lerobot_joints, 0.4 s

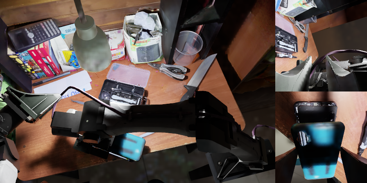R joints 72 132 116 -67 7 13, 148 111 55, 15 8 -98, 85 -52 9, 78. L joints 21 57 22 32 74 -65, 250 221 223, 60 -80 -2, -29 -24 93, 25. Camera -23 57 762, 40 -9 -91, -22 -98 0
{"right_j1.pos": 72.3, "right_j2.pos": 131.9, "right_j3.pos": 115.8, "right_j4.pos": -66.5, "right_j5.pos": 7.0, "right_j6.pos": 13.0, "right_grip.pos": 89, "left_j1.pos": 20.9, "left_j2.pos": 57.0, "left_j3.pos": 21.9, "left_j4.pos": 31.6, "left_j5.pos": 73.7, "left_j6.pos": -64.6, "left_grip.pos": 29}

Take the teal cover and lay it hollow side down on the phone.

{"right_j1.pos": 72.0, "right_j2.pos": 132.6, "right_j3.pos": 116.0, "right_j4.pos": -65.9, "right_j5.pos": 6.5, "right_j6.pos": 12.9, "right_grip.pos": 74, "left_j1.pos": 20.9, "left_j2.pos": 57.0, "left_j3.pos": 21.9, "left_j4.pos": 31.6, "left_j5.pos": 73.7, "left_j6.pos": -64.6, "left_grip.pos": 30}
